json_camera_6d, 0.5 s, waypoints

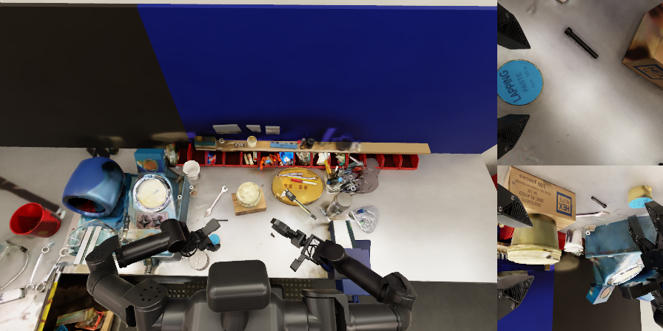R 116 273 1210, -79 -44 42, -14 -53 -83, 60. L -180 379 1323, 28 23 93, 62 70 -35, 79. Camera 1402, -1 -45 -89
{"right": {"position": [0.116, 0.273, 1.210], "rotation": [-0.592, 0.721, -0.361, -0.141, -0.534, -0.834], "gripper": 0.060}, "left": {"position": [-0.180, 0.379, 1.323], "rotation": [0.732, -0.679, -0.056, 0.621, 0.699, -0.355], "gripper": 0.079}}

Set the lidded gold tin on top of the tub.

{"right": {"position": [0.116, 0.272, 1.209], "rotation": [-0.592, 0.720, -0.362, -0.141, -0.534, -0.834], "gripper": 0.060}, "left": {"position": [-0.179, 0.385, 1.335], "rotation": [0.732, -0.679, -0.056, 0.621, 0.699, -0.355], "gripper": 0.079}}
